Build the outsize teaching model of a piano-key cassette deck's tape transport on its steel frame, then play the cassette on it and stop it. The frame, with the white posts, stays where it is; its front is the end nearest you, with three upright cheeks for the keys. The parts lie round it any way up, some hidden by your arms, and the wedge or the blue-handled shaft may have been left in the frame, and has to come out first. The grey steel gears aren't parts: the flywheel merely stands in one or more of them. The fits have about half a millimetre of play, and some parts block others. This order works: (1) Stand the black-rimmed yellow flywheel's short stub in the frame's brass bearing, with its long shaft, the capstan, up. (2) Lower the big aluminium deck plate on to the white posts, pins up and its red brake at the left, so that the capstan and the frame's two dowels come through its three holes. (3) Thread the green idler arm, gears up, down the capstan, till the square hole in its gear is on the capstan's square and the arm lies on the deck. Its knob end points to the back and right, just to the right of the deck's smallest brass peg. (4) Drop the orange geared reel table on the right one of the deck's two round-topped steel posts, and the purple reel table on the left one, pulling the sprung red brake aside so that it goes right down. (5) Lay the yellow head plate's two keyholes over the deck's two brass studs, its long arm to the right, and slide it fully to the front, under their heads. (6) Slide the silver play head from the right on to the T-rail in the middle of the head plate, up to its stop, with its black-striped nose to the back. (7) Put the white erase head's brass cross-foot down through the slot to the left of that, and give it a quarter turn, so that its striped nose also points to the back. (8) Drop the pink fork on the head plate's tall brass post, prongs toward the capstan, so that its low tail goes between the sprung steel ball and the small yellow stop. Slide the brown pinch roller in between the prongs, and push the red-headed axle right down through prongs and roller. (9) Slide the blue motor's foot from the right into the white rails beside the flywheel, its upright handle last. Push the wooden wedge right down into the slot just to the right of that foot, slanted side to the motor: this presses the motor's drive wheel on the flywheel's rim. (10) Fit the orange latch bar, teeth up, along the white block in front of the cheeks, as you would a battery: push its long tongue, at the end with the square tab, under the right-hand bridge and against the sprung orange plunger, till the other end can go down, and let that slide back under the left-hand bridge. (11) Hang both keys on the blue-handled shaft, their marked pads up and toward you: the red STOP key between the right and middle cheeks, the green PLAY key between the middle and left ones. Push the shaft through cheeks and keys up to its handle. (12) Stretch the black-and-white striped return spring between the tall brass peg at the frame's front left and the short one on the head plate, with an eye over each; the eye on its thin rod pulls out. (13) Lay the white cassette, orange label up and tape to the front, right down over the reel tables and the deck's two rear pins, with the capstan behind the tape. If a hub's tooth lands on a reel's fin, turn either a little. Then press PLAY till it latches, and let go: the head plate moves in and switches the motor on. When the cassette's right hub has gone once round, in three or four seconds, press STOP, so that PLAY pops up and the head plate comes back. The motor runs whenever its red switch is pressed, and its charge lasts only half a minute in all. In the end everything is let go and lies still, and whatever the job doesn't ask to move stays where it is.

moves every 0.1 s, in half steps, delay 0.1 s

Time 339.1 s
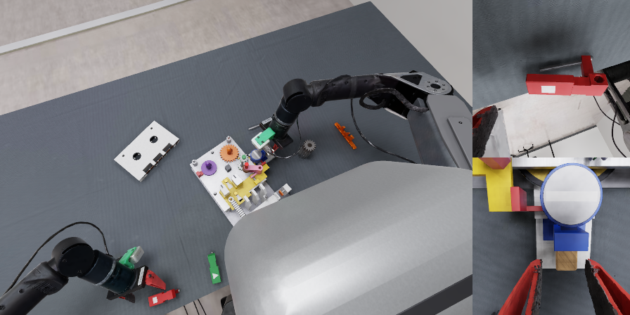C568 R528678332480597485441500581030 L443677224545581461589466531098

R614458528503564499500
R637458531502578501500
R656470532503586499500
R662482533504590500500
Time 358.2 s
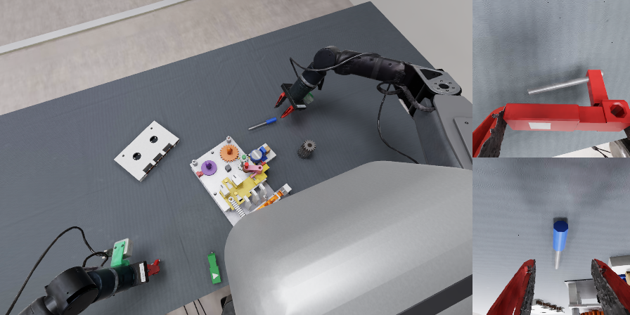C568 R539680369457589482539500408040 L435681239516598512594481527080

L451514551550486532490
L455516546546488530490
L457516547545488527490
L459518546545488527490
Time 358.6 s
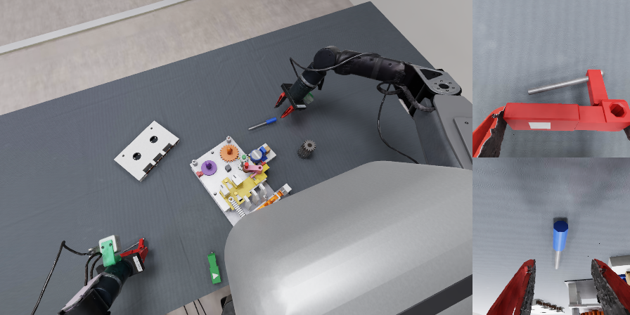C568 R539680369457589482539500408040 L424683251490587549594492533080

L467520543538490524490
L474524537530492521490
L487532521517496511490
L500544504
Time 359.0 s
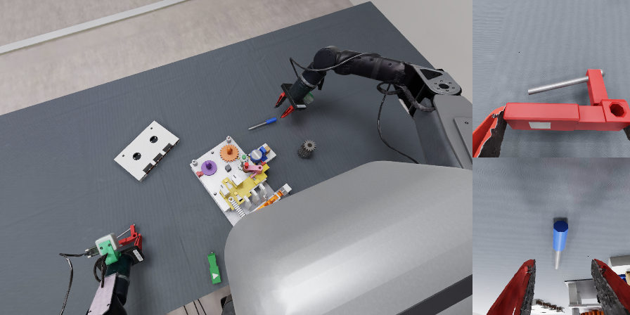C568 R539680369457589482539500408040 L417685260473568568592498538080

L503536499
L502526501
L502512501
L500506500
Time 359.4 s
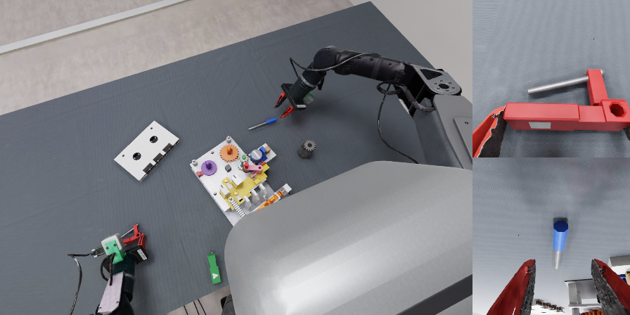C568 R539680369457589482539500408040 L417691260472568568592499539080

hold
hold
L500502500500502500518
L500502500500502500518
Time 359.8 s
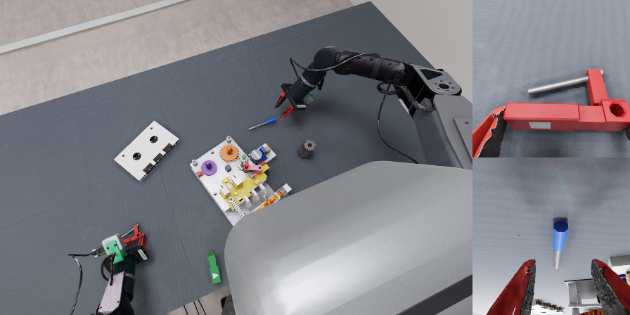C568 R539680369457589482539500408040 L417691260473568568592499538080

L498502499500500500515
hold
hold
hold
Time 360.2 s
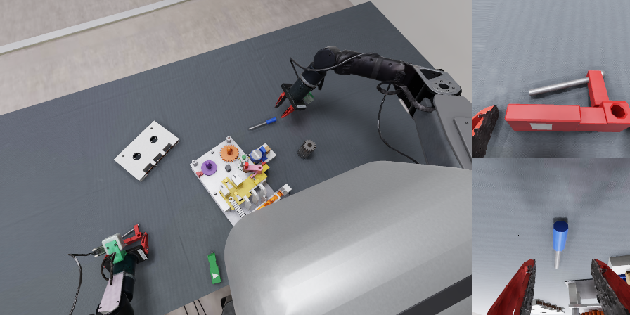C568 R539680369457589482539500408040 L417692260473568568592499538096

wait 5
L505488489
L509476478
L511466468498498499500
L507460462498494499500
L500464474491480485500
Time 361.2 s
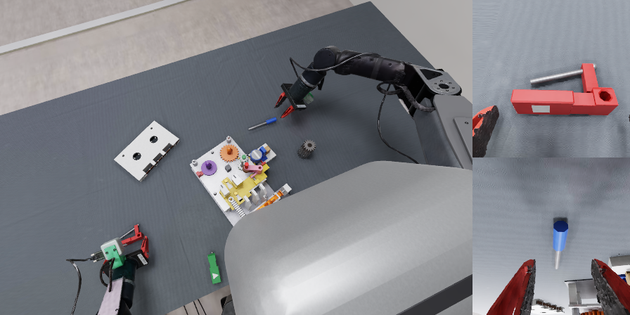C568 R539680369457589482539500408040 L419687256473568568592498539096

L491470485482468471500
L482472506479458463460
L481480509476450458460
L481484514474448454460
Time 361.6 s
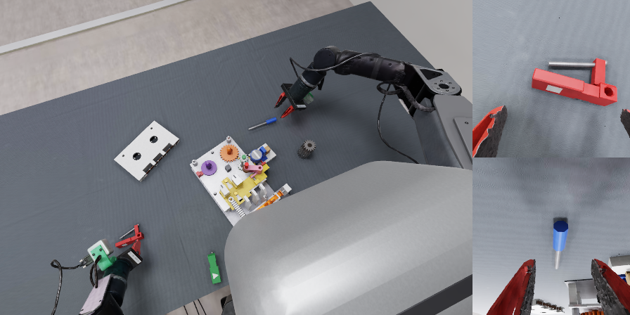C568 R539680369457589482539500408040 L418684252475583550577486562073

L479488515472446452462
L479488519473444450474
L482488518471442449490
L481488520470440448500
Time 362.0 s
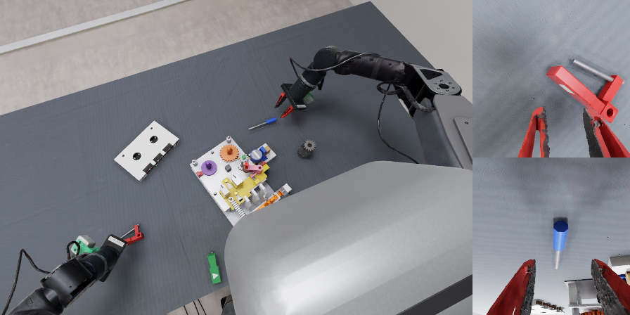C568 R539680369457589482539500408040 L415683252494597523540481590026

L483490521470440446500
L481490520470440446500
L482490518470442446500
L484492517472448452500
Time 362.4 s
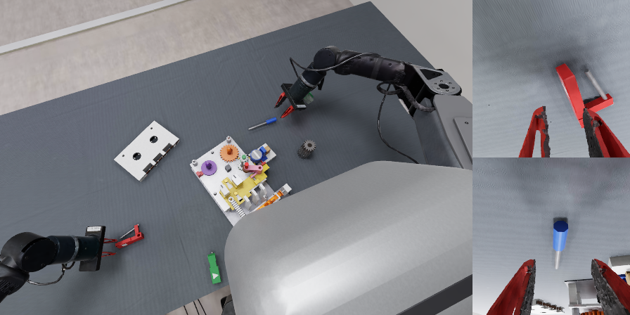C568 R539680369457589482539500408040 L412681254527596505491497600025

L488494514475452455500
L493496512482466466500
L495500507487478479500
L502500505494492489500
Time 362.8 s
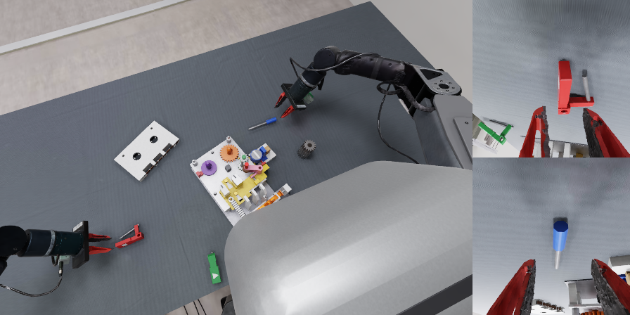C568 R539680369457589482539500408040 L409680256550586503464518591025

L504500502
L504500502
L504498500
L504498502
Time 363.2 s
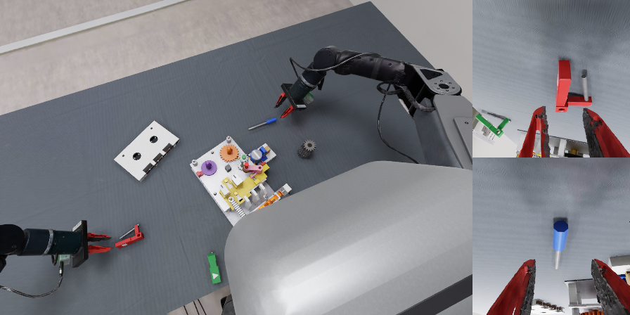C568 R539680369457589482539500408040 L409680256553585502462521590025

L506498500
L504498502
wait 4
L514518504500502500492
L529536508498502499492
L534544508498502499495
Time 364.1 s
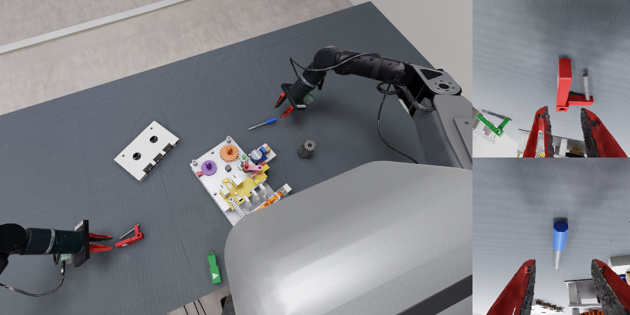C568 R539680369457589482539500408040 L410682257554584502463522590020

L533544505
L522534500
L516526498
L506512500
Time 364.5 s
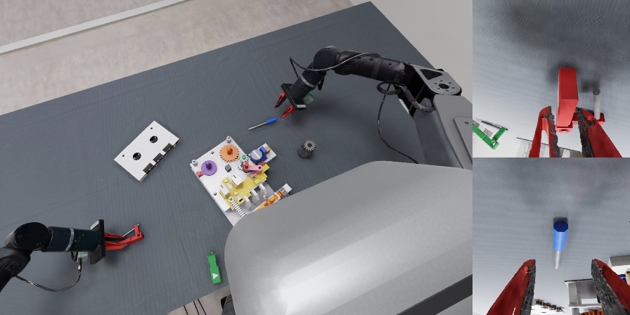C568 R539680369457589482539500408040 L416689258554584501464522591017

L502506501
L500502500499498502482
L500502500499498502482
L498502499499500502490
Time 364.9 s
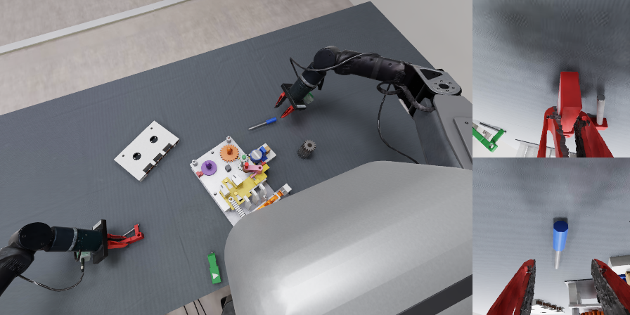C568 R539680369457589482539500408040 L416690258554584501464522590010

L498502499499500502490
L498502499500500500490
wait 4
R491520496500500500493
R483540493500500500493
R479550489499500502495
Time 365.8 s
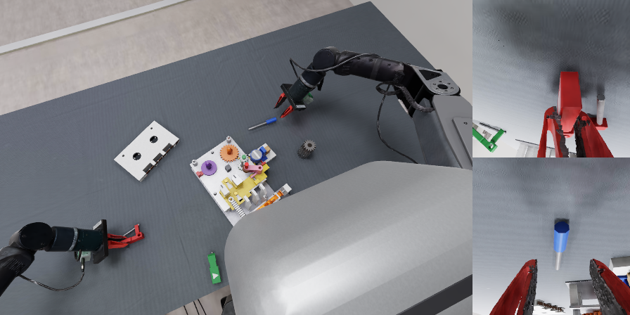C568 R538682369457589483538500408036 L416690258554584501464522590011

R478550486
R482538490
R486530492
R491516496
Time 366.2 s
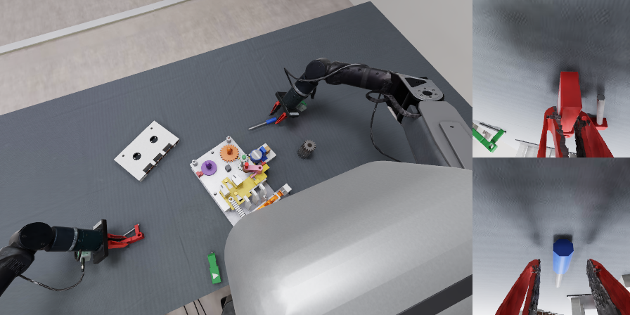C568 R535690367457588482538500408033 L417690258554584501464522590011

R496506498
R499502502501500498467
R501500503501500498467
R499500502500500500481
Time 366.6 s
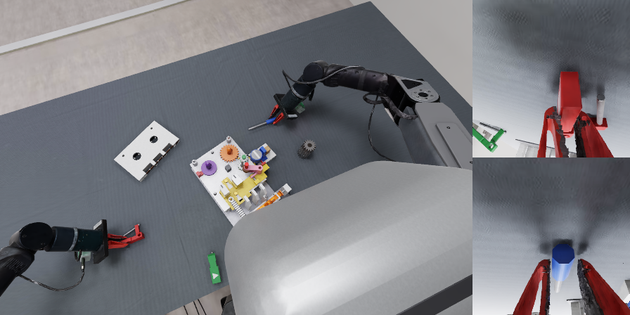C568 R534691367457588482538500408017 L417690258554584501464522590011

R499498502502500501486
R499500502500500500486
R502500501500500500486
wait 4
R500482494
R501464487498498499490
R508436456494492500490
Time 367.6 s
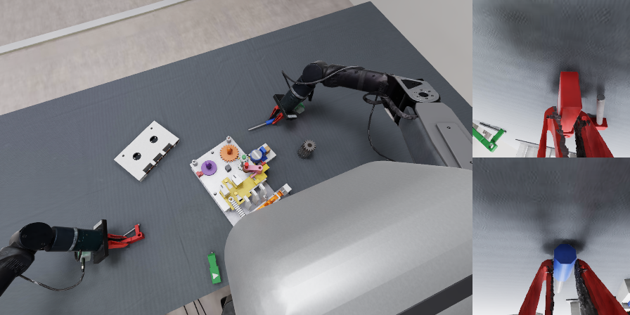C568 R534691365457588481539499408014 L417690258554584501464522590011

R515414439492490499490
R523400419490488498490
R528396412489488495490
R531412396487484495490
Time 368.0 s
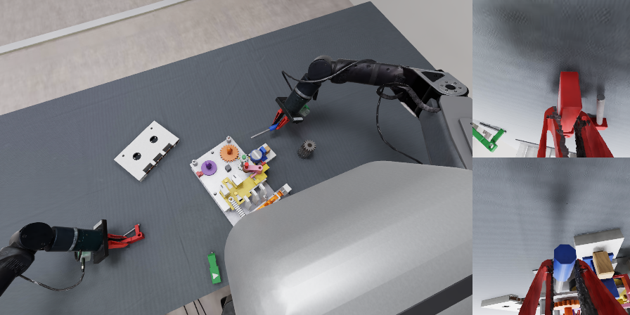C568 R535676350461588471545491411014 L417690258554584501464522590011

R528428386486482496490
R528460382484482496490
R527482383484484496490
R523510399487486495490
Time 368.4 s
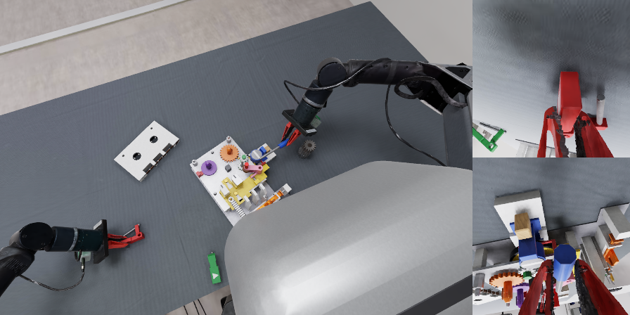C568 R539665328468585459555481419014 L417690258554584501464522590011

R521528407487488495490
R505532435491492496490
R492524458494496500490
R491512481
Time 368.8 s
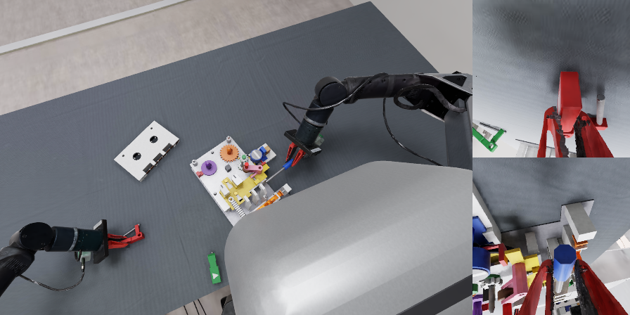C568 R542669314474583451560474424014 L417690258554584501464522590011

R492504488
R497500492
R496500494
R496500494
R496500494
R498500495
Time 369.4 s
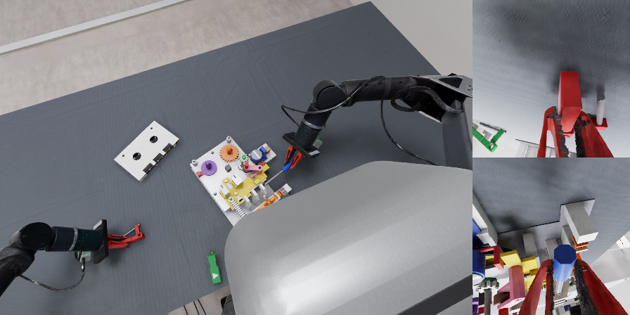C568 R541670312474583451560474424014 L417690258554584501464522590011

hold
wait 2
L504486506501504503490
L507474509504506506490
L530458517513526510490
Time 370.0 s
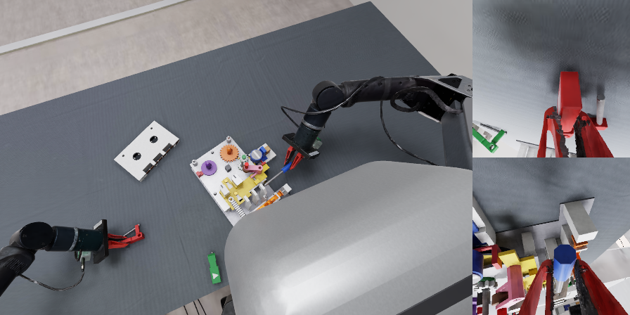C568 R541670312473583451560474424014 L417689258553585500465522591011

L549446527524544510490
L572438535531562513490
L584436537537572515490
L597438543542576513490
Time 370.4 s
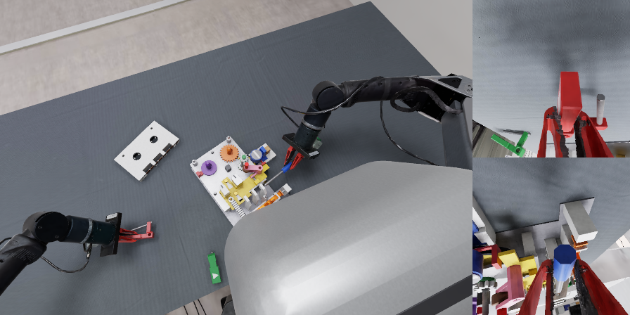C568 R541670312473583451560474424014 L428681262545589496497506600011

L598446541542576513490
L596452540542574513490
L596452540545574512490
L598452541547574513490
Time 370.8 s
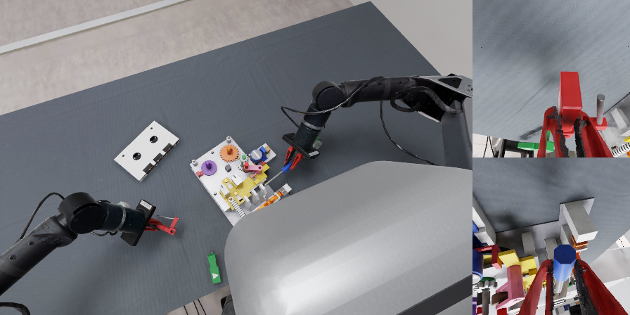C568 R541670312473583451560474424014 L447673269535594501549481585011

L599452539547574513490
L600452540547574511490
L599452539550572510490
L599452537552570511490
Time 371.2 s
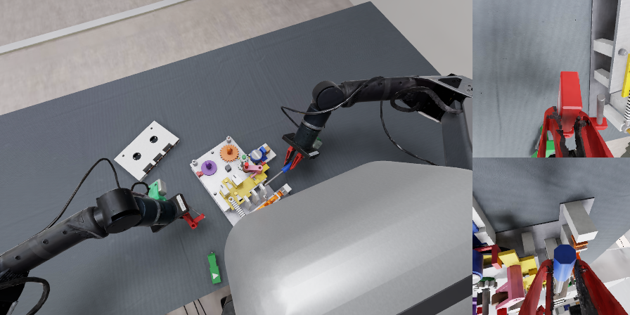C568 R541670312473583451560474424014 L466665277531594515585466540011

L602452536553570509490
L604452537553570509490
L601452538555566508490
L604452537558566507490
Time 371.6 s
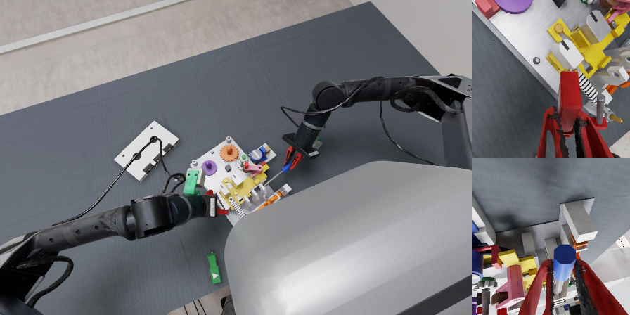C568 R541670312473583451560474424014 L486657284535588532593469483011

L605454535559564505490
L602468532559560505490
L601480529559556505490
L582496521547544502490
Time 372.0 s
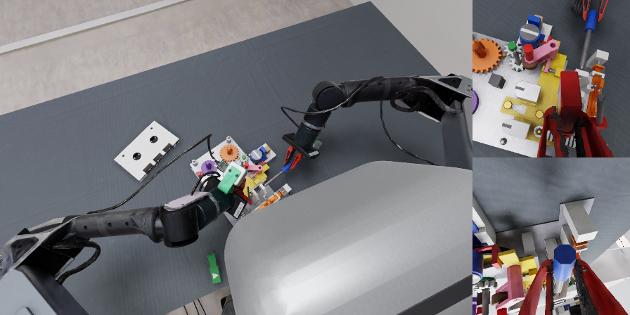C568 R541670312473583451560474424014 L506650292549573548576492435011

L566502519535534499490
L531514515520516500490
L511522509509506499490
L498516504
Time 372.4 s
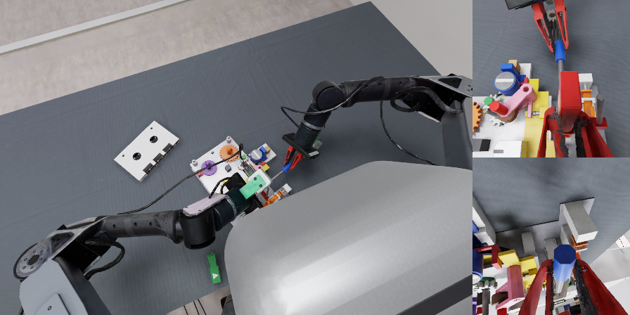C568 R541670312473583451560474424014 L517652294559562551560508421011

L495504507
L492494508
L492494508
L492494508
L492494508
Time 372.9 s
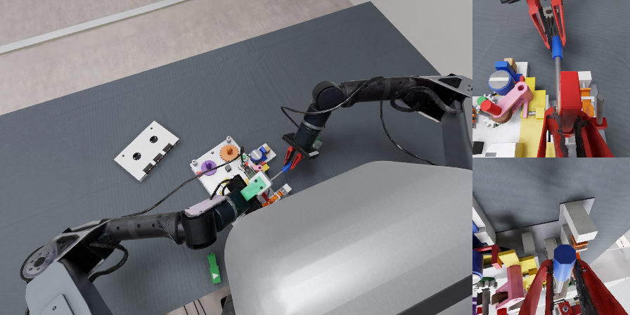C568 R541670312473583451560474424014 L518654293560562551560507420011

L493496506
L497498503
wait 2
L495500502
L492502503
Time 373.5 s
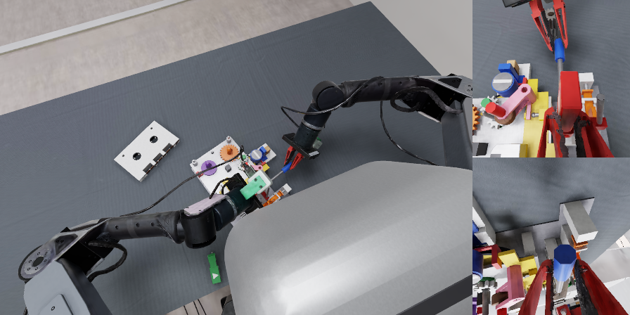C568 R541670312473583451560474424014 L518653294560562551560508420011

L495502502
hold
hold
hold
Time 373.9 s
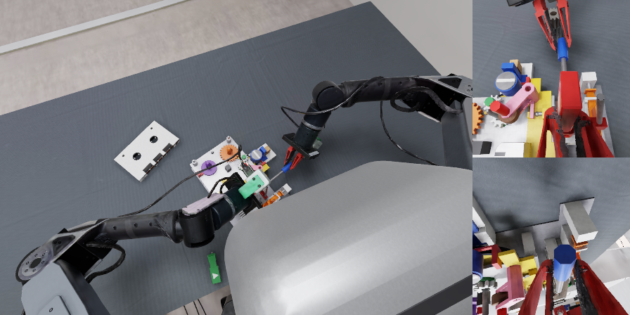C568 R541670312473583451560474424014 L517653295560561552560509420011

L501506498
L501510498
L501514498
L501514498
L503510499
L506506502
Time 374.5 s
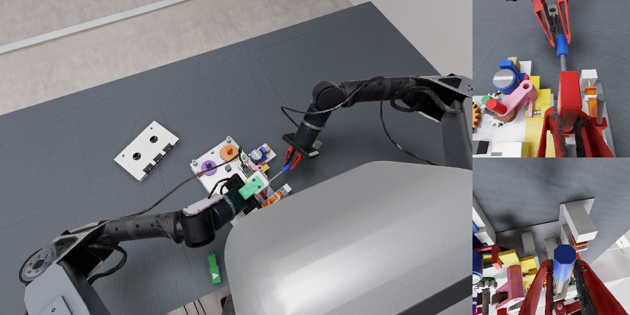C568 R541670312473583451560474424014 L517655295560562551560509420011

L507504503
L507504505
L506506500502498496490
L502506496504500491490
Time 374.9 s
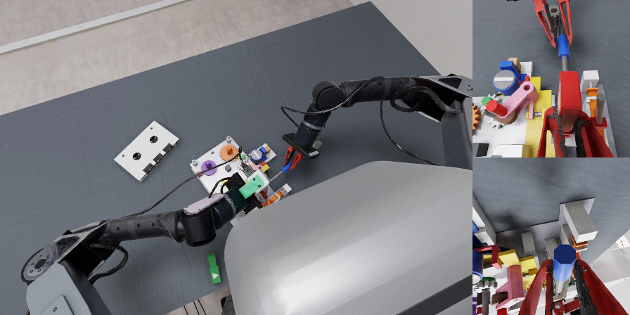C568 R541670312473583451560474424014 L517655296560561552560509421011

L501508492505500489490
L499506493506500490490
L498512495506500492490
L500514494505500493490
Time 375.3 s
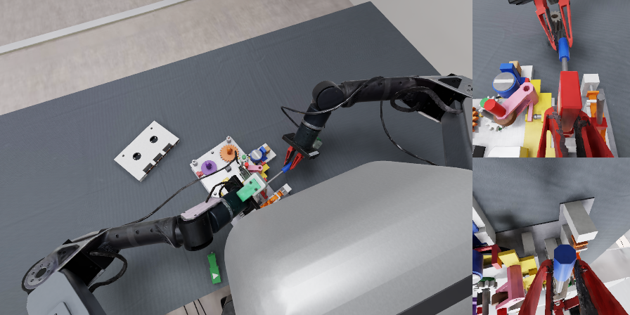C568 R541670312473583451560474424014 L517656295563555555561509421011

L498518495503500493490
L498516495503500493490
L499510497
L501506498
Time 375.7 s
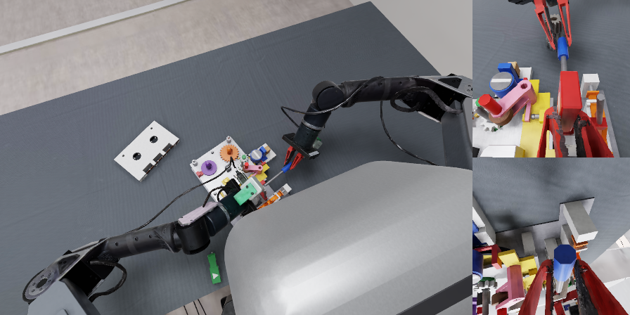C568 R541670312473583451560474424014 L517659294565551556561508421011

hold
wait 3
R498500499500500500508
R496500498
R495498496
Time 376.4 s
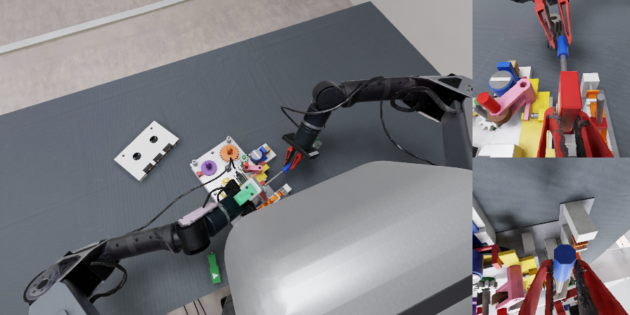C568 R541670312473583451560474424014 L516659294565550556561508421011

R495498496
R494500498
R496500498
R494500498
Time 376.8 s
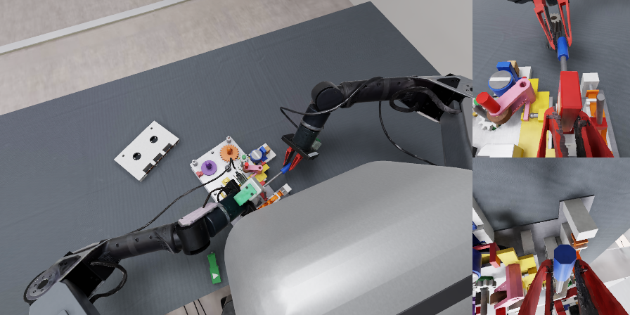C568 R540670311474583450560474424015 L517659294566550556561508421011

R494500498
R494500498
R495500496
R495500496
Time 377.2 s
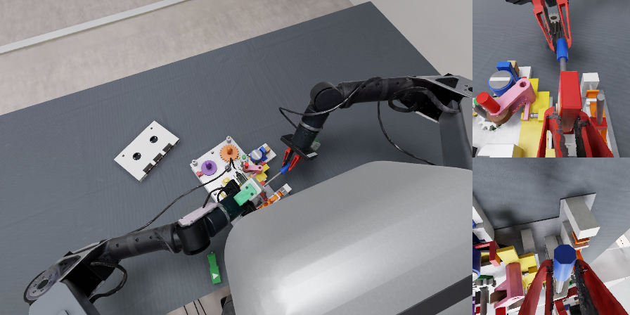C568 R539670311473583450560474424015 L517659294565550556561508421011

R497500497
R495500496
R495500496
R493500495
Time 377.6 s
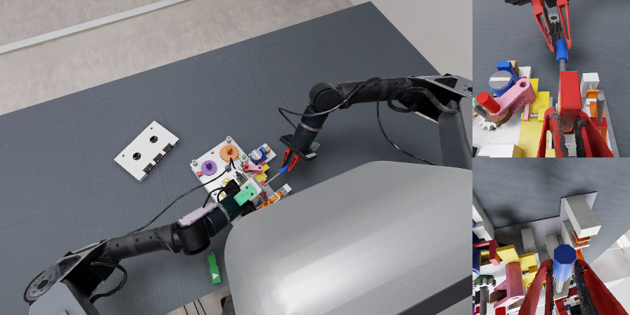C568 R539670310473583451560474424015 L517659294565550556561508421011

R495498496
R495498496
R495500496
R495500496
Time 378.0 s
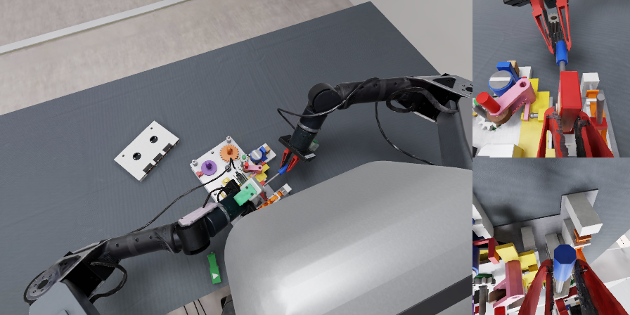C568 R538670310473583451560474424015 L517659294565550556561508421011

R495498496
R495498496
R495500496
R495500496
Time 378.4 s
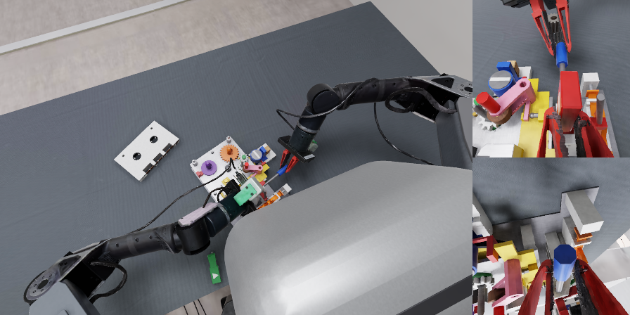C568 R537670309473583451560474424015 L517659294565550556561508421011

R495498496
R495498496
R493498495
R495498496
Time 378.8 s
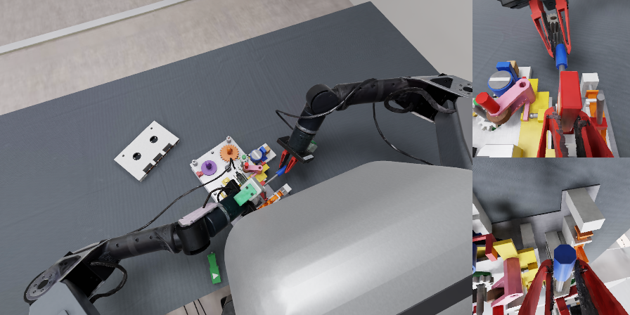C568 R537670309473583451560474424015 L517659294566550556561508421011

R497498497
hold
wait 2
R501498498499500497500 L500500500500500500514
hold
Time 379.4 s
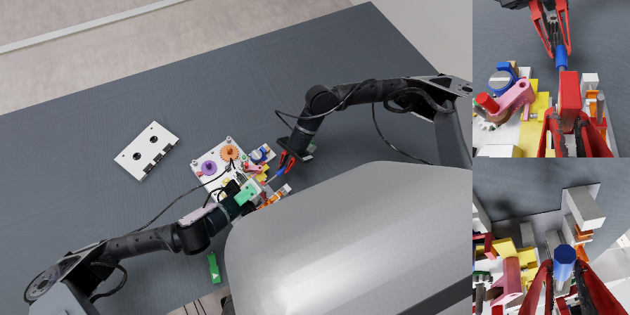C568 R536670308473583451560474424015 L517659294566550556561508421011

hold
R499500497 L500500500500500500495
R497500497 L500500500500500500495
R495500496 L500500500500500500495
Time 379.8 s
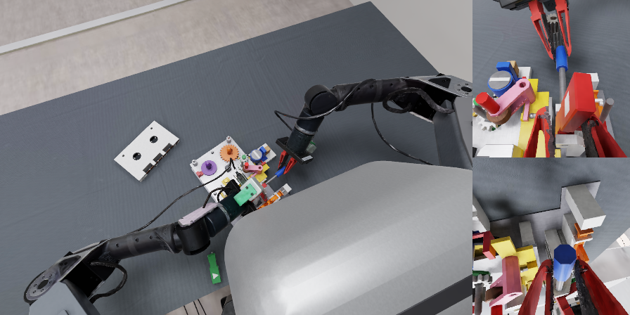C568 R536669308474583451560474424015 L517659294566550556561508421020

R497500497 L500500500500500500495
R497500497
R497500497
R495500496
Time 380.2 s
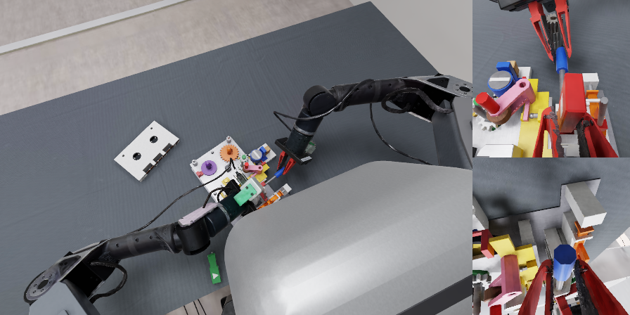C568 R535669308474583451560473424015 L517659294566550556561508421014

R495500496
R495500496
R497500497
R497500497
